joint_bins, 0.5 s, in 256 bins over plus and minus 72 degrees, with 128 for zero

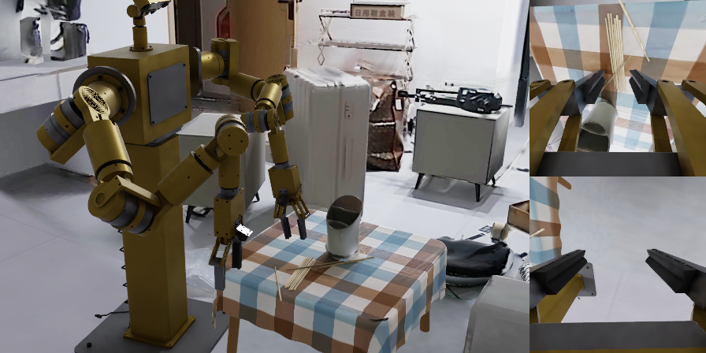R joints -49 41 85 -99 56 135 27, 424 -461 219, -3 0 -100, 2 -100 0, 91. L joints 3 105 20 -53 -87 74 14, 445 17 127, 20 1 -98, -97 16 -19, 42. Camera 934 -1617 943, -32 88 -34, 94 34 0

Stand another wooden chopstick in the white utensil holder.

128 128 128 128 128 128 128 255 139 123 123 134 128 117 205 121
